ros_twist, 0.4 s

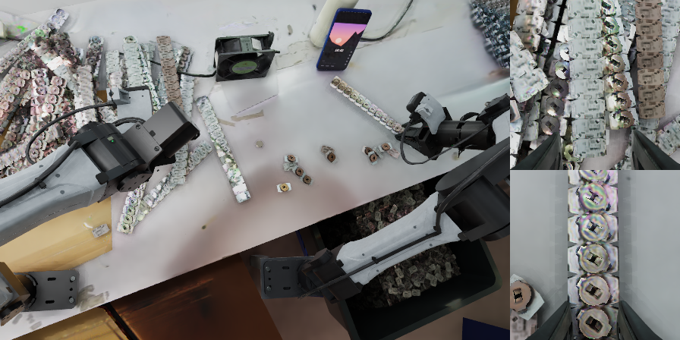R 315 -526 25, 31 41 -86, 80 -61 0, 30. L 269 50 97, 45 4 -89, 17 -98 4, 46. Camera 73 -45 756, 20 -16 -97, -4 -99 16

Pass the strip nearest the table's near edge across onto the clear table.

right_twist: {linear: {x: 0.000, y: 0.001, z: 0.000}, angular: {x: 0.00, y: 0.00, z: 0.01}}
right_gripper: {position: 0.000}
left_twist: {linear: {x: -0.001, y: 0.000, z: -0.001}, angular: {x: -0.01, y: 0.00, z: -0.01}}
left_gripper: {position: 0.046}
